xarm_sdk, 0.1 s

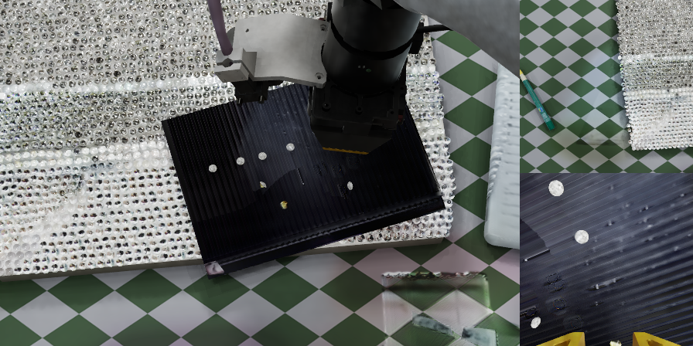R 319 -52 70, -4 7 -100, 99 -9 -5, 20. L 267 278 318, 46 2 -89, 2 -100 -1, 94. Camera 8 5 718, 38 1 -93, 0 -100 -1
right.set_servo_cartesian([319.4, -51.6, 69.7, -177.4, -4.0, 84.6])
right.set_gripper_position(181)
left.set_servo_cartesian([266.6, 278.5, 318.1, -179.5, -27.3, 1.1])
left.set_gripper_position(850)

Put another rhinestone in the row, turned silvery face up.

right.set_servo_cartesian([322.8, -80.7, 77.8, -179.1, -2.3, 70.8])
right.set_gripper_position(177)
left.set_servo_cartesian([266.6, 278.5, 318.1, -179.5, -27.4, 1.1])
